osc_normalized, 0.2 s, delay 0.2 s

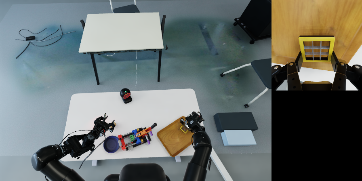R 427 -409 38, 11 -10 -99, 73 69 1, 62. L 440 191 235, 70 -30 -64, -52 -84 -17, 54. Camera 79 -10 1292, 49 1 -87, -1 -100 -2

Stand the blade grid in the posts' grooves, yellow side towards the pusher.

[-0.195, 0.232, 0.216, 0.231, -0.078, -0.058, 0.51, -0.152, -0.096, -0.020, -0.315, 0.313, 0.194, -0.60]
